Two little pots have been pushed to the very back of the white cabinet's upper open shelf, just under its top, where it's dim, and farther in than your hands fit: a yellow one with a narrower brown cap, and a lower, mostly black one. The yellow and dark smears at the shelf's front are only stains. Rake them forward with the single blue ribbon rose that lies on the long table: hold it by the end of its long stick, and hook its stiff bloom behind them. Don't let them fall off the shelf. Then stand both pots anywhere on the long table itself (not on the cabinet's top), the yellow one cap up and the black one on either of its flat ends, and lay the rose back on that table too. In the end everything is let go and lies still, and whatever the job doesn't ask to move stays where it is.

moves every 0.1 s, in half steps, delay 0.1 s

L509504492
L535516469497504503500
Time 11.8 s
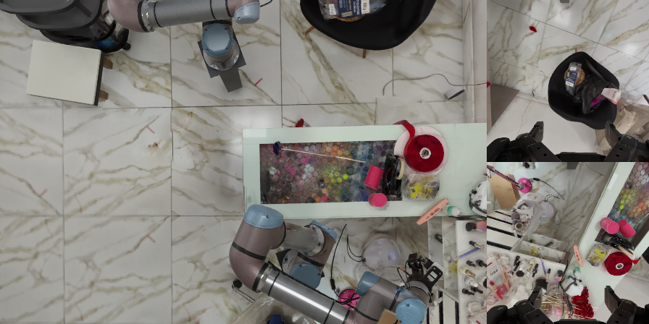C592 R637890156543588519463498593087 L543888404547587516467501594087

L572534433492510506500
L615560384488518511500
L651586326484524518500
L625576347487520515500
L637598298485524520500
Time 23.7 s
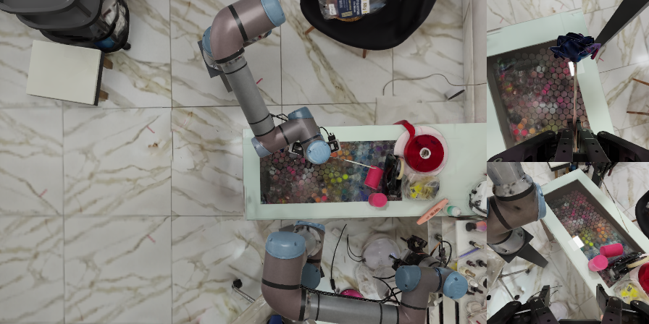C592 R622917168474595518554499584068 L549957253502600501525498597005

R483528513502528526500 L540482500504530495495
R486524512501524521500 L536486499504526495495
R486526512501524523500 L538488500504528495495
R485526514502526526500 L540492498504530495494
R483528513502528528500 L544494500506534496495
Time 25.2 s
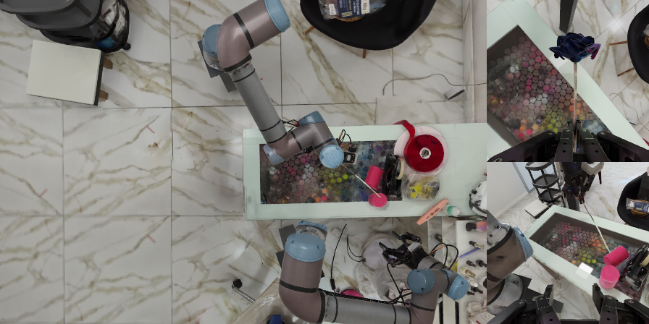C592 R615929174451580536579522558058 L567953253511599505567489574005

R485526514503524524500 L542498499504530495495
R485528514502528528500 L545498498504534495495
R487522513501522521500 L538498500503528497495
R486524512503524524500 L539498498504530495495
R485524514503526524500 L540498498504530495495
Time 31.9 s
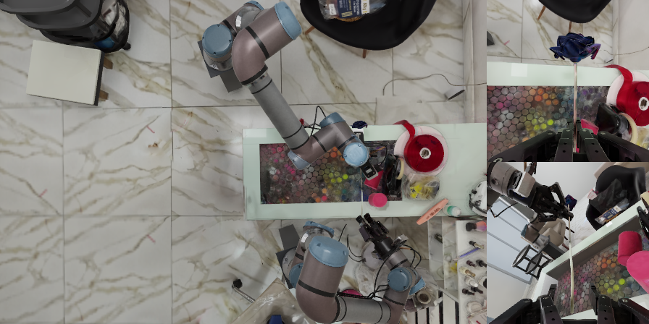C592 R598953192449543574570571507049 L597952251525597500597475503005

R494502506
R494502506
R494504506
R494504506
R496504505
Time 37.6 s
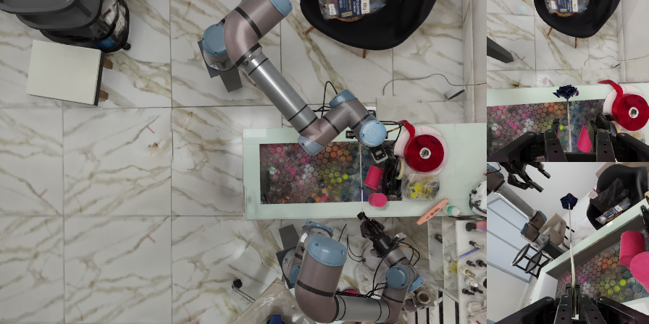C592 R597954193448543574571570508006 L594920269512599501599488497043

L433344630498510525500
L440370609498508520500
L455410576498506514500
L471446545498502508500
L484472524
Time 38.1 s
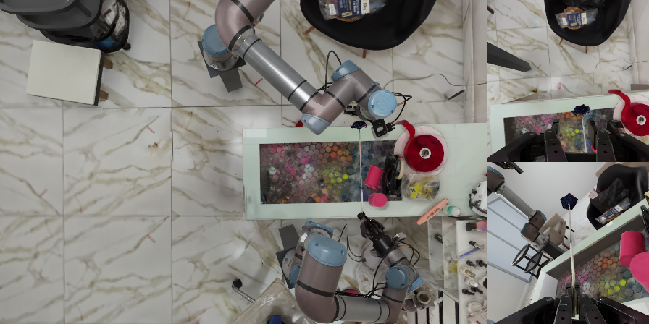C592 R597954193448543574571570508006 L585899286501600500600499492043

L492488512
L496494505
hold
hold
hold
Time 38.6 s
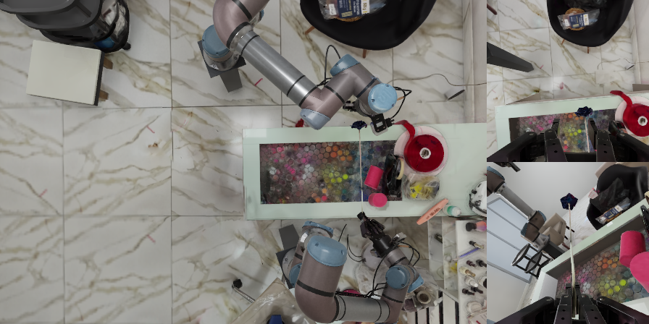C592 R597954193448543574571570508006 L584897289500600499600500492043

R509498492498504499495
R534490473497510497495
R570478439496520492495
R610464395491534489495
R640448346488546484495
R656434296483558480495
R623444327486548485495
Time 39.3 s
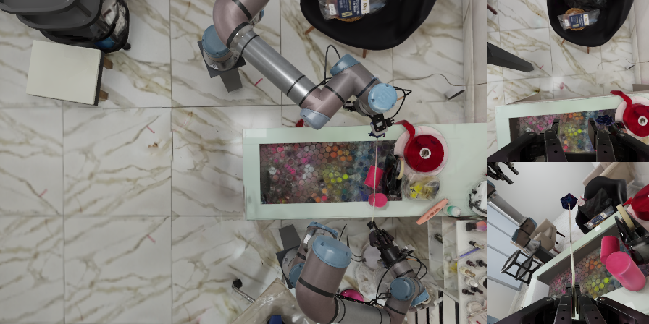C592 R609951183460548578574567497006 L583897289500600499600500492043

R617434294482554484495
R602424262480558483495
R576438304483548488495
R562426270479554487495
R541418249476558488495
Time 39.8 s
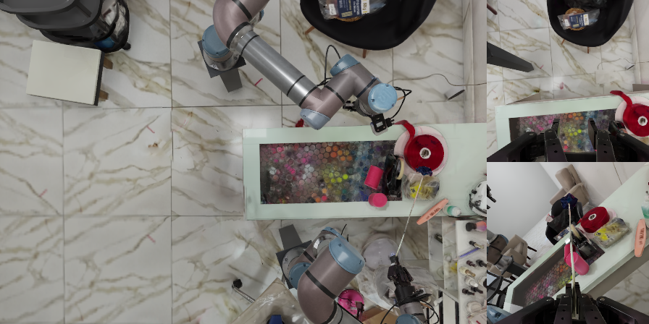C592 R627941152487557581575559470006 L584897289500600499600500492043

R526432296480548491495
R508424282480552491495
R488422284479552493495
R473422285478552495495
R463428307480546496495
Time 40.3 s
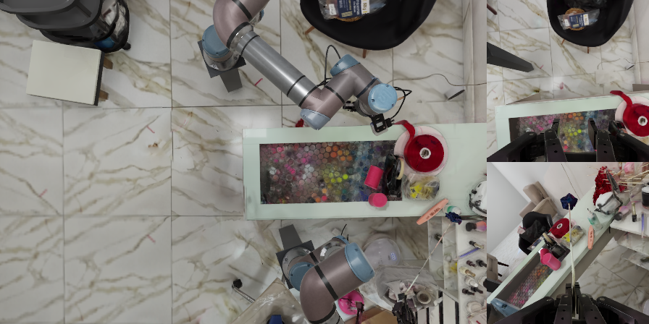C592 R631930119511566575566551445006 L584897289500600499600500492043

R464442350484536497495
R471460400488524498495
R481476441494514500495
R489488469496508499495
R494494486
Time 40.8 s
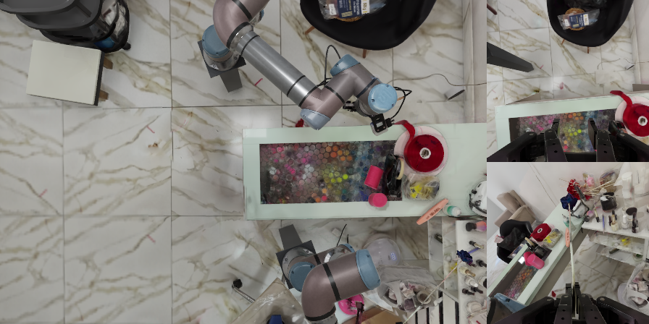C592 R626922098525571566556545431006 L584897289500600499600500492043

R496496492
R499498497
hold
hold
hold
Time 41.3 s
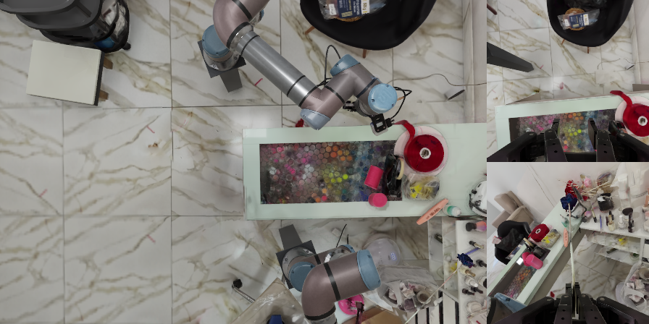C592 R626921097526571565556544430006 L584897289500600499600500492043

R499512496501502503495
R494544479505506504495
R486592460510514507495
R472650443515524511495
R456704435522534516495
R437750442528542517495
R446704459523534514495
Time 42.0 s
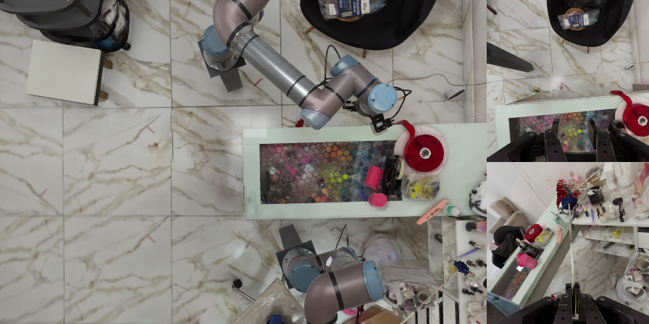C592 R623937090529569567547550428006 L584897289500600499600500492043

R435722481527538515495
R427730510531542516495
R422744540536546518495
R438692543529538514495
R439682571531540514495
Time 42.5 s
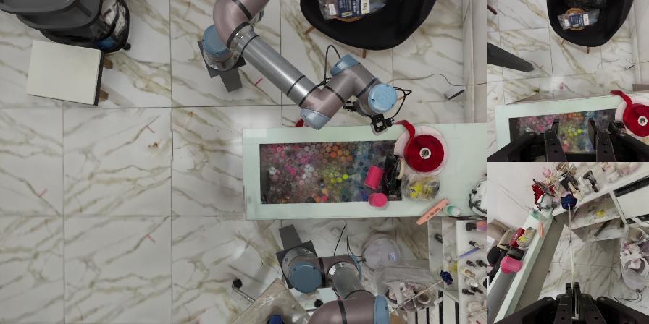C592 R613971087538561569527564428006 L584897289500600499600500492043

R447662592532540512495
R456646610532540512495
R466624617532538510495
R477594610529532509495
R488564589522524505495
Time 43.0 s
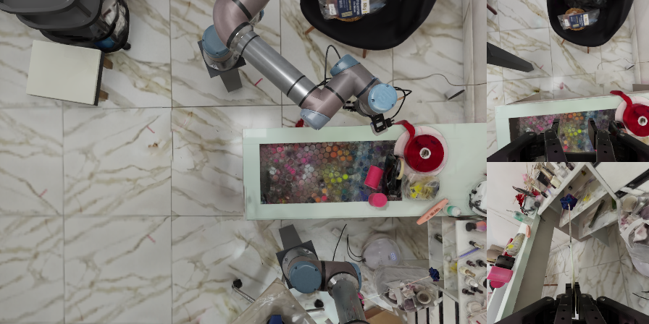C592 R605996100549553569508576436006 L584897289500600499600500492043

R493538561513516504495
R498522537508510502495
R500510521506506502495
R500506513
R500502506
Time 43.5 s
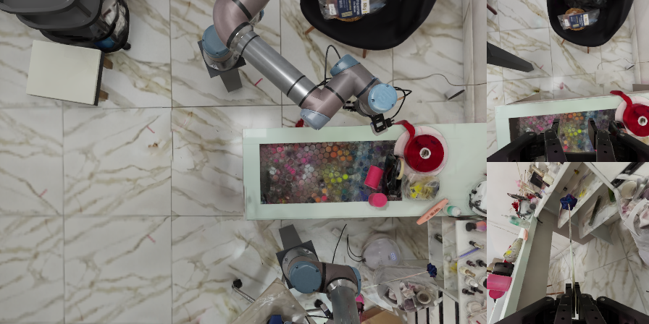C592 R604999109554549568501581441006 L584897289500600499600500492043

R501502504
hold
hold
hold
hold
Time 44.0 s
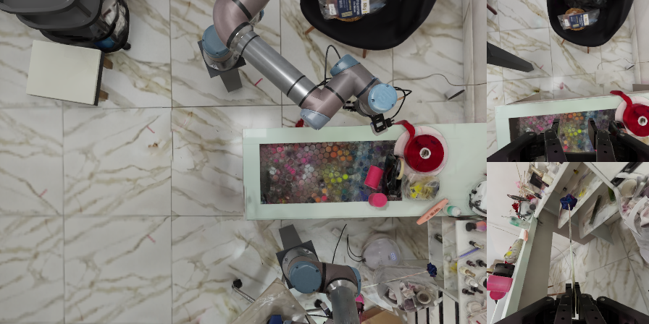C592 R604999110555548568501581442006 L584897289500600499600500492043

hold
R510502501
R522504505
R534504507501500498495
R541506509503502499495
R545506510
R543506510
R543506510503502499495
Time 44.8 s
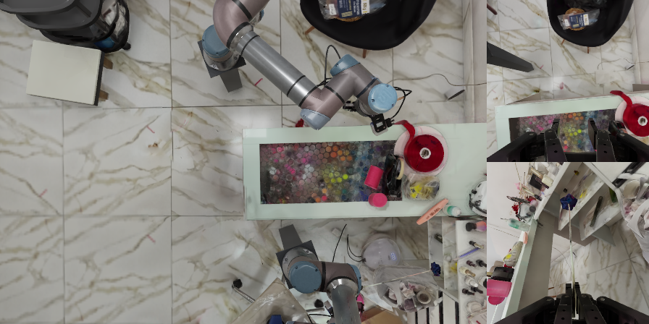C592 R609999111555548569501582442006 L584897289500600499600500492043

R544508508
R546508508503504499495
R548508509
R539506508
R541506509503502499495
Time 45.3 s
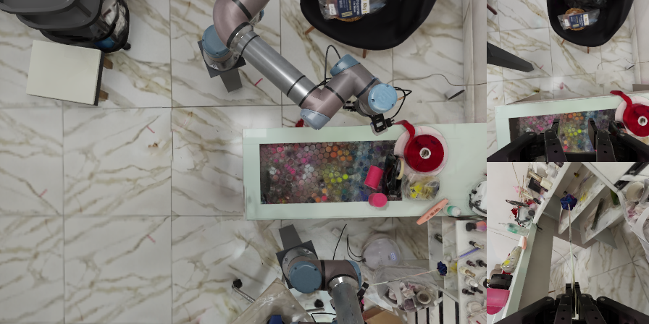C592 R616999112556546568500583444006 L584897289500600499600500492043

R541506509
R544508508504502499495
R542506507
R542508507
R544508508503504499495
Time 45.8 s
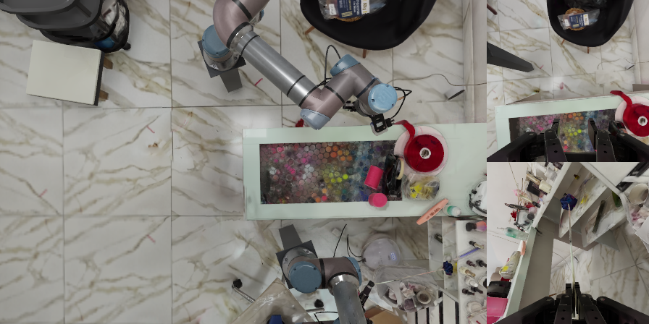C592 R622999114557545569500584445006 L584897289500600499600500492043

R545508510
R541506509
R541506509503502499495
R543506510
R546508508503502499495
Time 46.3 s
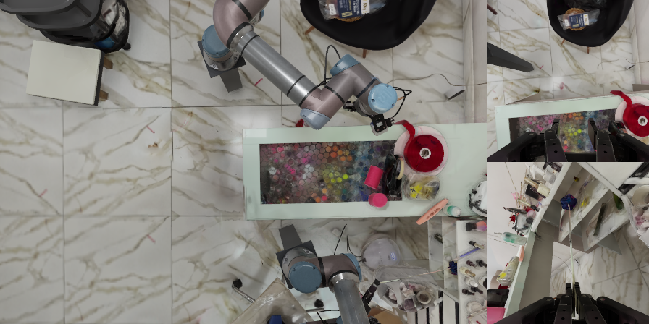C592 R629999115559544568500584446006 L584897289500600499600500492043

R541506509
R544508508503504499495
R543508510
R546508508503504497495
R541506509
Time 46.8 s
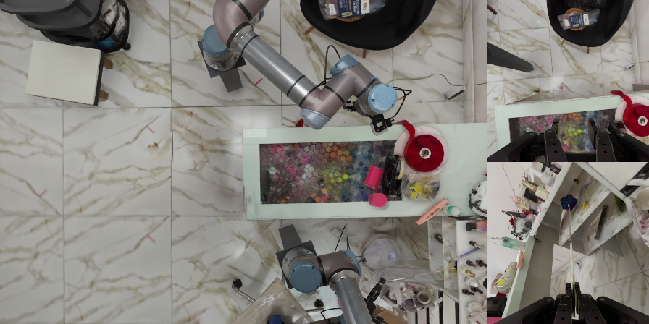C592 R635999116560543568499585447006 L584897289500600499600500492043

R544506508
R543506510503502497495
R546508508
R548508509
R548508509503502497495
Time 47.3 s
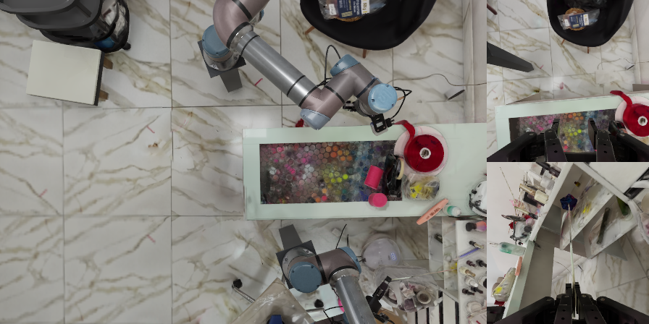C592 R641999118561541568500586448006 L584897289500600499600500492043

R541508509
R541508509
R543508510503502499495
R545508510503502499495
R548508509503504499495
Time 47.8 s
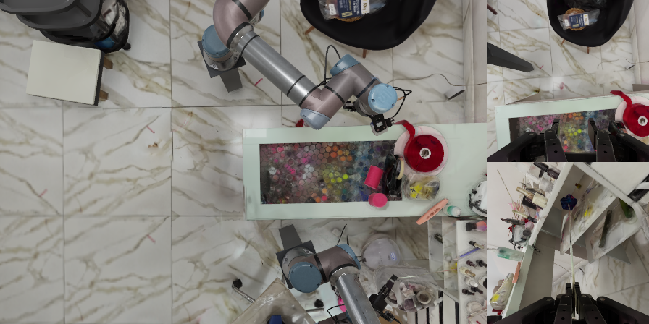C592 R648999119562539568500586450006 L584897289500600499600500492043

R548508509
R543506510503504497495
R543506510
R545506510
R547508511503502497495
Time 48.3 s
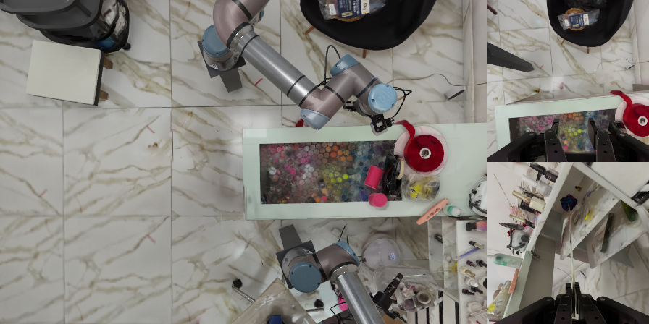C592 R654999121564538567500587451006 L584897289500600499600500492043

R548508509
R549508510503502497495
R544506508
R543506510503502497495
R545506510
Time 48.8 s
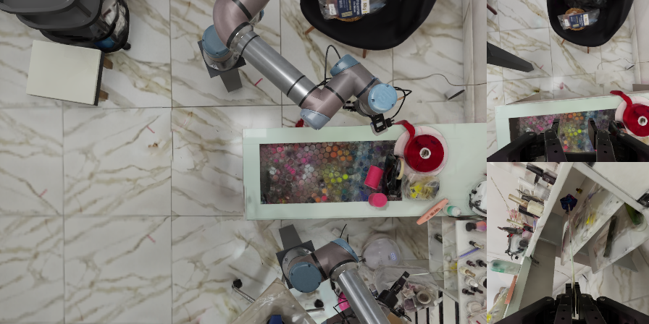C592 R661999122565536567501588452006 L584897289500600499600500492043

R545508510503502497495
R547508511
R549508512503504499495
R545508510
R545508510503504499495
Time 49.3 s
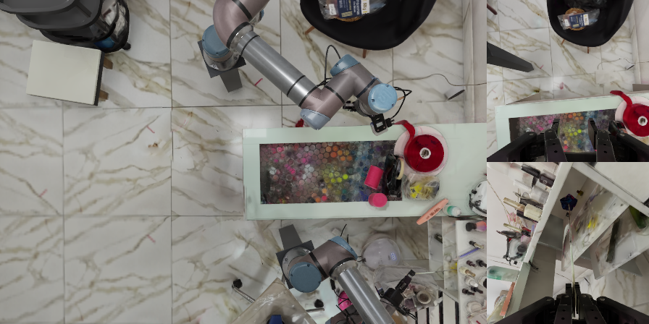C592 R668999124566534567501588453006 L584897289500600499600500492043

R545506510
R546506508503502497495
R548506509
R548508509503502497495
R543508510
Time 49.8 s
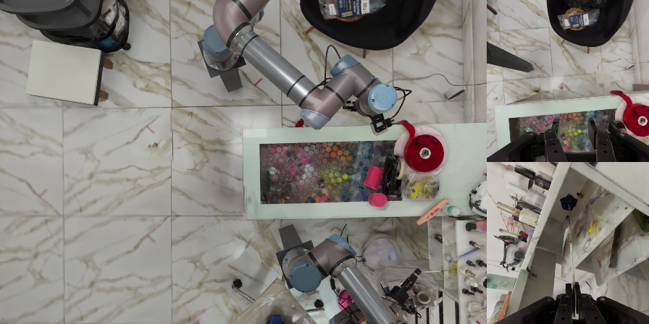C592 R675999125567533566501589455006 L584897289500600499600500492043

R543508510503502497495
R545508510
R547506511503502497495
R547506511503502497495
R549506512503504497495
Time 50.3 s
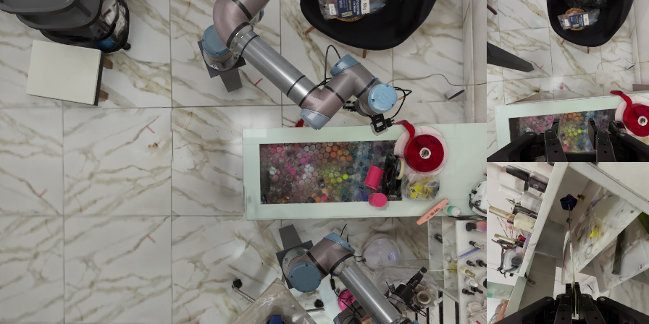C592 R681999127569531566502590456006 L584897289500600499600500492043

R543506510
R543508510
R543508510503502497495
R545508510
R547508511505502497495
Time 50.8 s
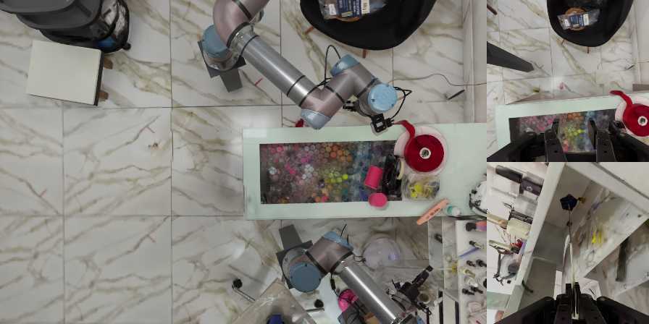C592 R688999128570529565502590457006 L584897289500600499600500492043

R549508512
R545506510
R545506510503502499495
R545506510503504497495
R545508510
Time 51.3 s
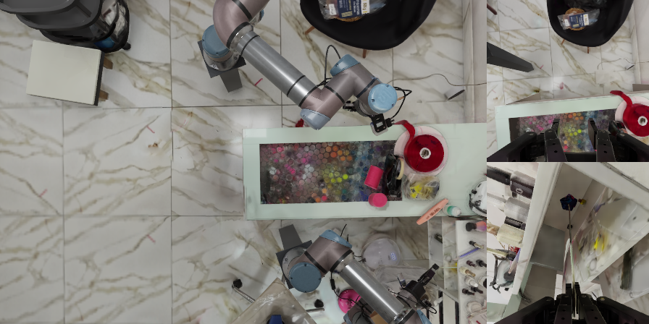C592 R695999130571527565503591459006 L584897289500600499600500492043

R543508510
R541508509
R539506510503502499495
R533506509
R531506508
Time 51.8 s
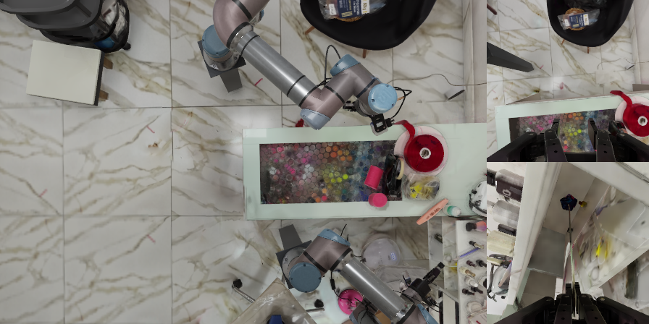C592 R701999131572525564503592460006 L584897289500600499600500492043

R527506507
R526504504501502498495
R524504504
R522504503
R520504504
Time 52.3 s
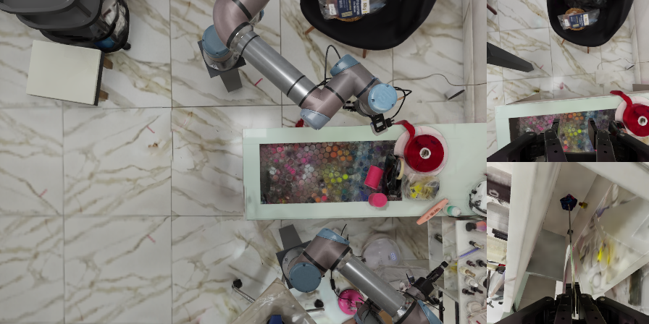C592 R705999132573525564503592461006 L584897289500600499600500492043

R520504504501502498495
R518502504
R516502503
R514502502
R512502502
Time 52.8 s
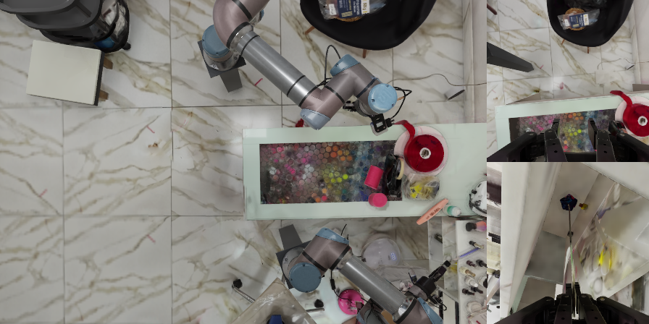C592 R708999133573524564504592461006 L584897289500600499600500492043

R510502501
R510502501
R510502503503500499495
R510502503
R510502503
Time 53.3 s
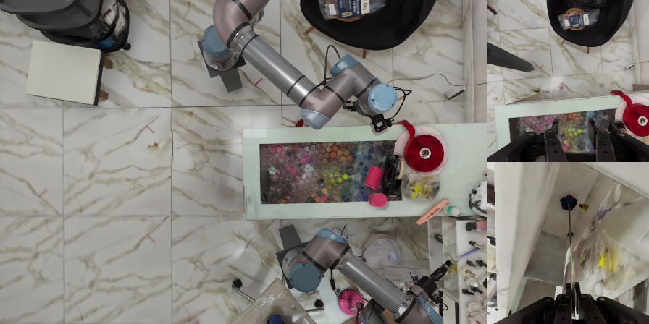C592 R710999133574523564504592462006 L584897289500600499600500492043

R508502502
R508502502
R508500501
R508500501
R510500501
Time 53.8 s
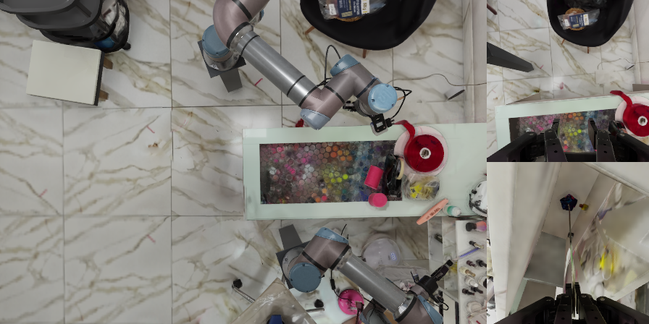C592 R711999133574523564504593462006 L584897289500600499600500492043

R508502501
R506502502
R504502501
hold
hold
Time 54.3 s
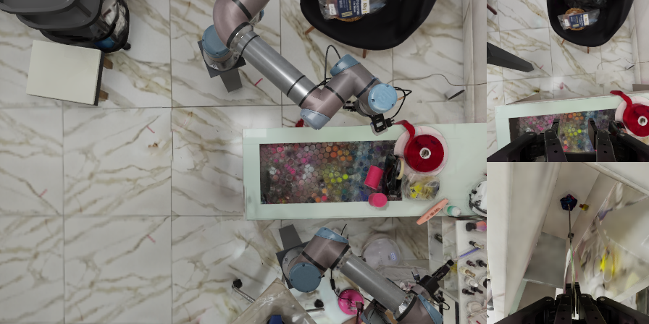C592 R712999134574522564504593462006 L584897289500600499600500492043

hold
R498508499491502510495
R494516498479502519495
R482514496479502519495
R470508495482500515495
R459502495491500510495
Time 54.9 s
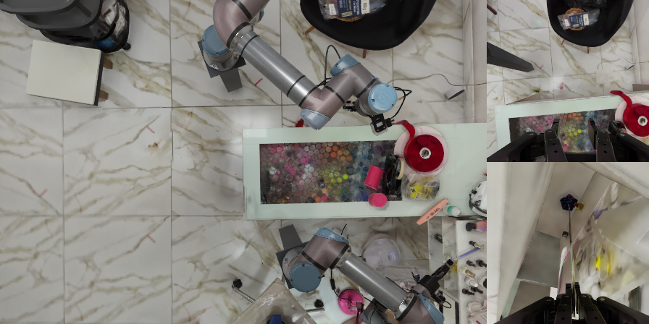C592 R711999133572531561498590456006 L584897289500600499600500492043

R464498495494500506495
R463496492
R461494492
R459492491
R459492491
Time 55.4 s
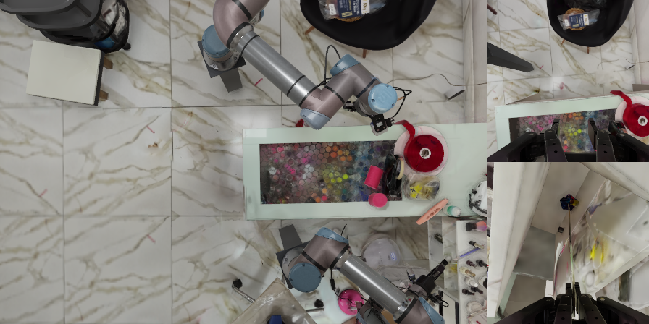C592 R706999133571535561496589454006 L584897289500600499600500492043

R457492490
R457492490
R455492490501500503495
R457492490
R457492490
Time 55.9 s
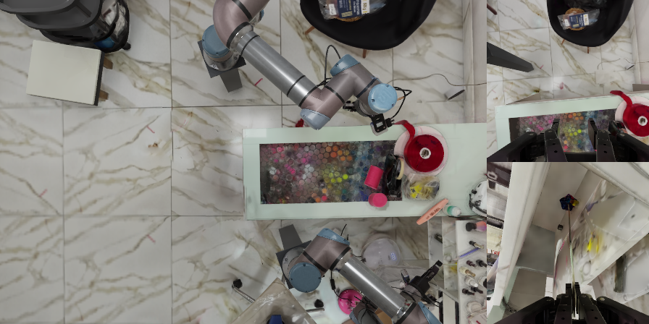C592 R699999132571535561495589454006 L584897289500600499600500492043

R454490492
R454490492
R456492492
R457492490
R457492490
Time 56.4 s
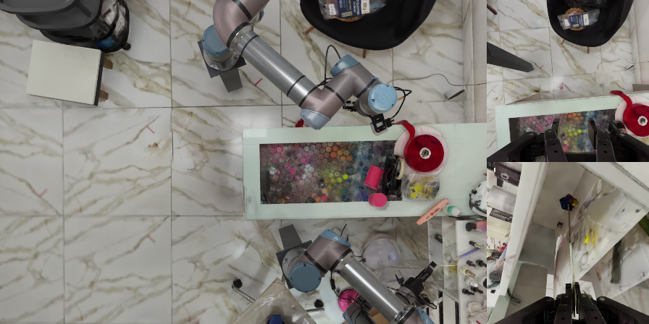C592 R692999131571536561494589454006 L584897289500600499600500492043

R455492490
R457492490499500502495
R456492492
R454492492
R452492491
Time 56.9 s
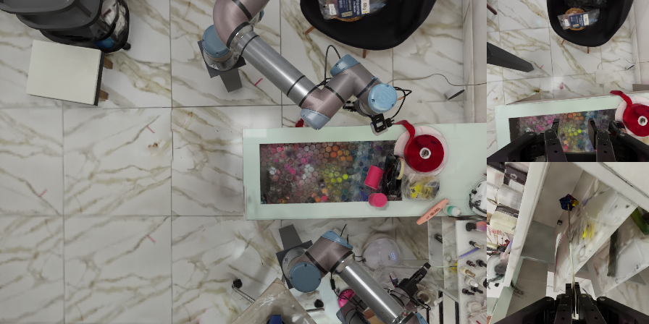C592 R686999130571536561494589454006 L584897289500600499600500492043

R456492492
R456492492
R456492492
R454492492499500502495
R457492490
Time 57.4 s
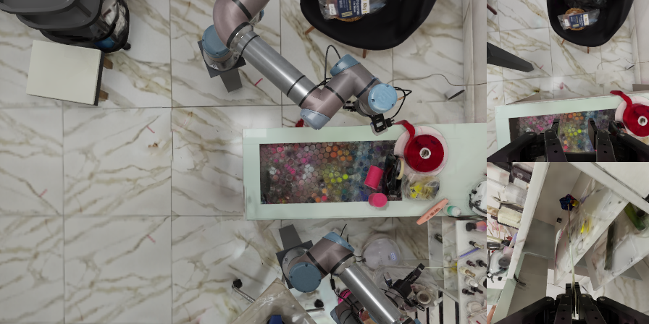C592 R679999129570537561493589454006 L584897289500600499600500492043

R457492490
R455492490
R452492491
R456492492
R456492492
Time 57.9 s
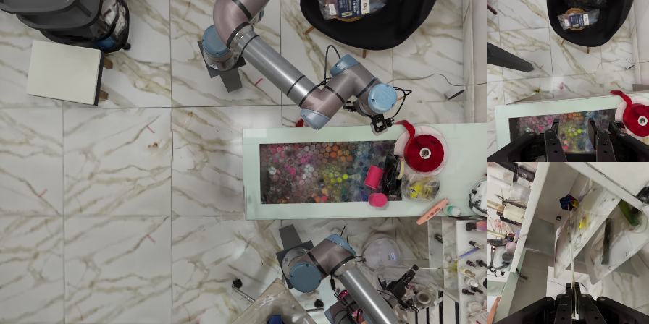C592 R672999128570537561493589454006 L584897289500600499600500492043

R454492492499500502495
R452492491
R456494492
R456494492
R454494492
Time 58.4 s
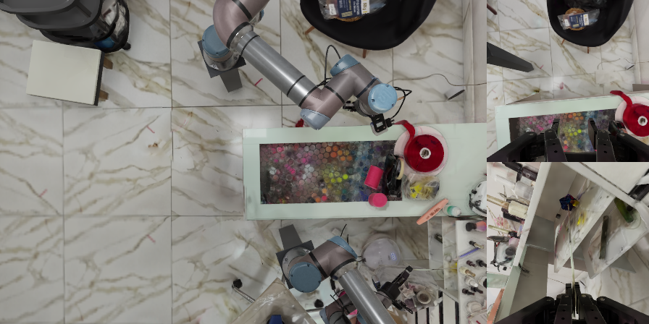C592 R666999127570538561492588454006 L584897289500600499600500492043

R454492492
R456492492501500503495
R456492492
R454492492
R452492491
